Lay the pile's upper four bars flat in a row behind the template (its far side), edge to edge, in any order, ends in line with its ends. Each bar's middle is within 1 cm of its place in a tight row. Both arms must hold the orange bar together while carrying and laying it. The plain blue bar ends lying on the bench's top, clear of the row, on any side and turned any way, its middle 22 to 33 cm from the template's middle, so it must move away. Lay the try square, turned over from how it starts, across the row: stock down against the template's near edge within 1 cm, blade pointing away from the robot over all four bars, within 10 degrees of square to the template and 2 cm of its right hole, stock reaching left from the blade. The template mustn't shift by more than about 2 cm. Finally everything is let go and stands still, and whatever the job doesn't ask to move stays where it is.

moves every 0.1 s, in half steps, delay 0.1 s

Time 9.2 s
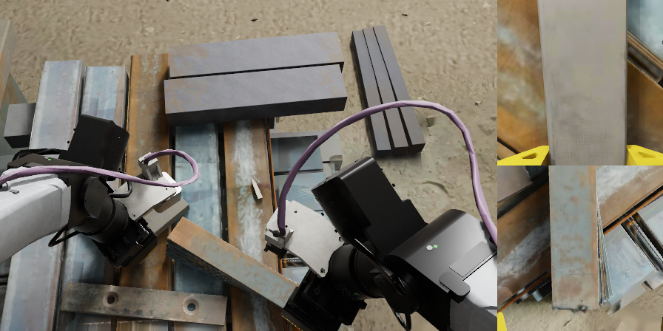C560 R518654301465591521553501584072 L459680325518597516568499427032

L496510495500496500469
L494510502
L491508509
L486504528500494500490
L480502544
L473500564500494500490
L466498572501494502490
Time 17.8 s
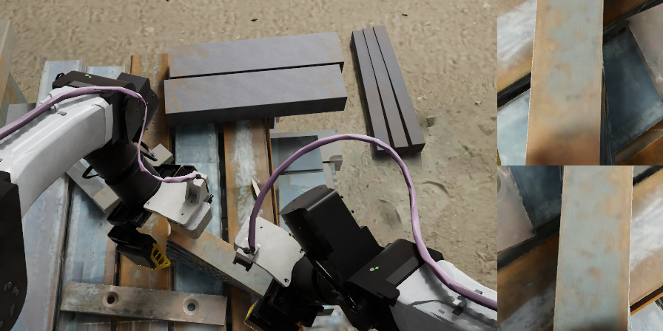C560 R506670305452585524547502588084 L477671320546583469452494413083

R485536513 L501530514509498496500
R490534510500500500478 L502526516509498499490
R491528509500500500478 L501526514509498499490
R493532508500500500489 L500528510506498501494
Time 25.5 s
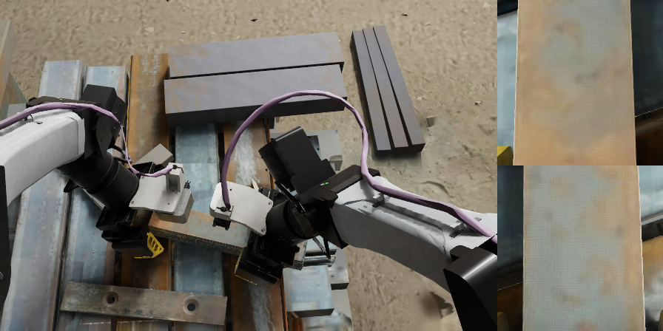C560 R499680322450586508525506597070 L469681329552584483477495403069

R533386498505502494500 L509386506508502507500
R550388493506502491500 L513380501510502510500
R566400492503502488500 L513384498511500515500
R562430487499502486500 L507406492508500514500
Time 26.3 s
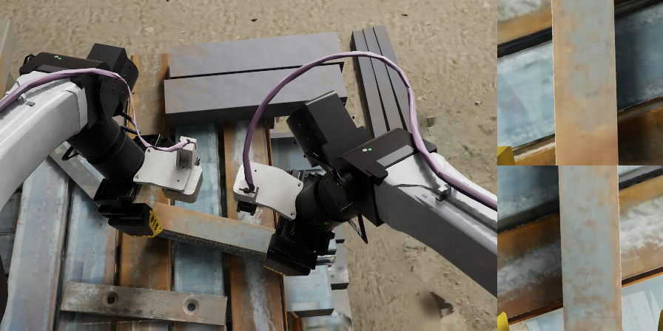C560 R510663319458590507526505596070 L471665330542589485475495403069

R508468507506500501500 L504454502506498498500
R506468508507500502500 L505454504508498497500
R504468509507500502500 L505454504508500497500
R503468508507500502500 L505454504508500497500
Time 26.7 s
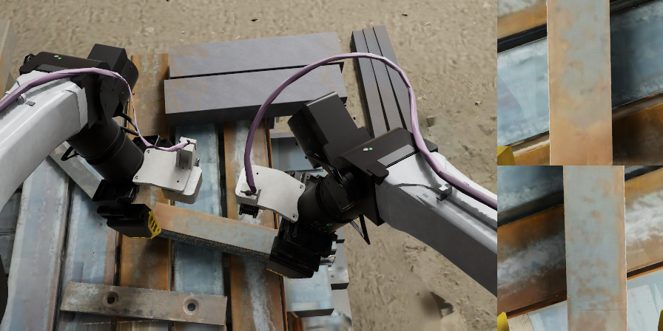C560 R510663319459591506526506596070 L471665330541590484476494403069

R503468508507500502500 L505456504509500496500
R503468508507500502500 L505456504509500496500
R503468508507500502500 L505456504509500496500
R503468508507500502500 L507456502509500496500
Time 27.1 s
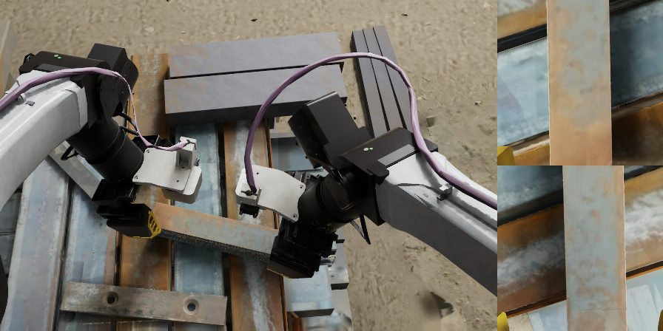C560 R511663319459591506526505597070 L471665330541590484476494403069

R501470509507502502500 L507456502509500496500
R500480507 L507456502509500496500
R501492502 L507456502509500496500
L507456502509500496500
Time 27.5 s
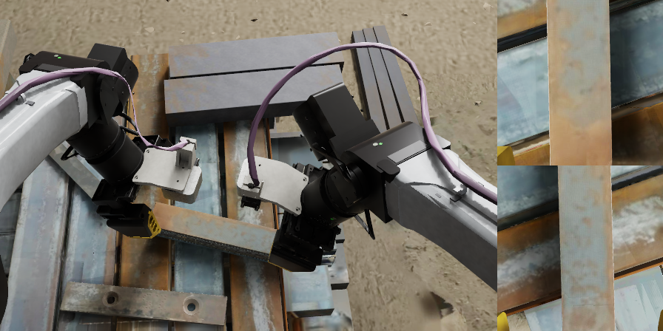C560 R511659320457590509526503597070 L471665330541590484476494403069

L507460502506500495500
L506474501
L504488502
L503498498
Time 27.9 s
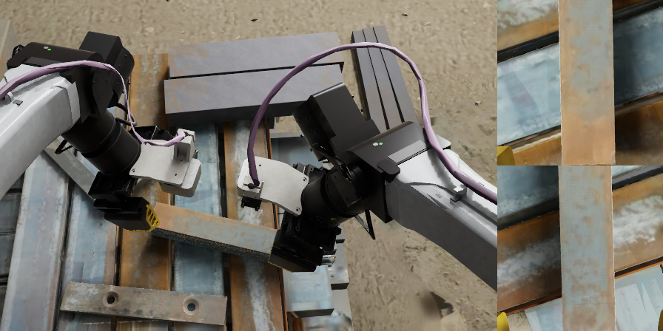C560 R511659320457590509526503597070 L471660331542590488475499403069

L503498498
L503498500
L503498500
L503498500
L504498502
L504498502
R504498499500498500500 L504498502
R513490498499498496500 L504498502
R518486497 L504498502
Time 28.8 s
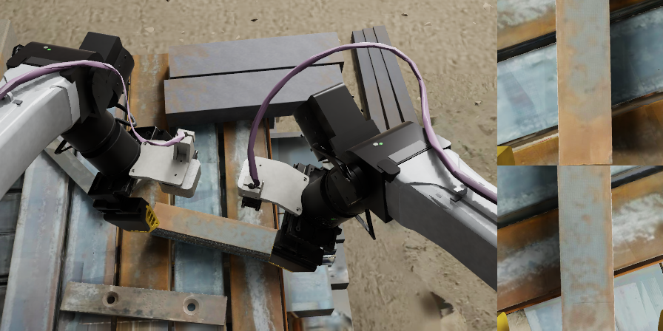C560 R511659320458590508526503596070 L471660330542590488475498403069

R514486499 L504498502
R509490499 L504498502
R503494498 L504500502
L503500500
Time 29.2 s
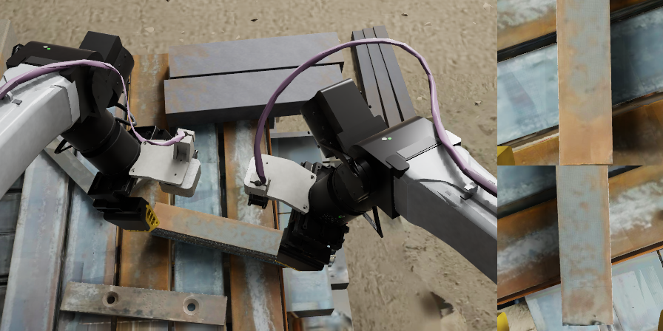C560 R513658319459591508527503596070 L471659330542590488475498403069

L504502499
L504502499
L504502499
R498496501 L504502499
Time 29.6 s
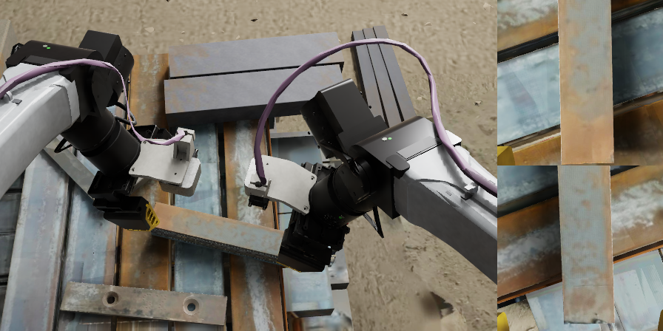C560 R513658319460591508526503596070 L471659331542590488475499403069

L504502499
L504502499
L504502499
L502502499
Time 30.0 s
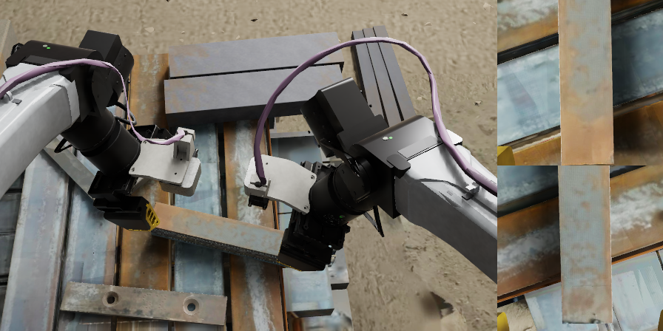C560 R513657319459591508525502597070 L471659331542590488475499403069

L502504499
L500504500
L500504500
L500504500
L500506500
L500506500
L500506500
L500506500
L500506500
L500506500
L500506500
L500504500
L500504500
L500504500
L500502500500500503500
L503494500502498506500
L503490500500498507500
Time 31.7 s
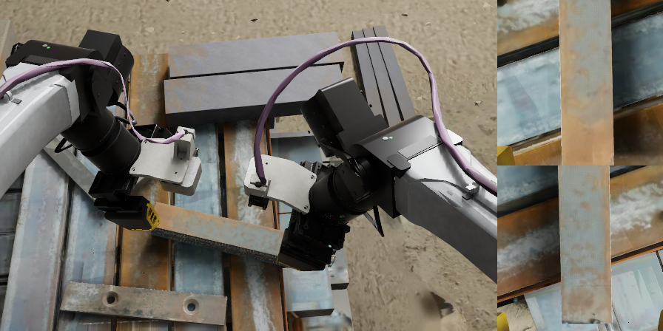C560 R513657319459591508525502597070 L472659330543589488476499403069

L500492500500498507500
L494494502502498506500
L490502500500500507500
L489502498500500507500
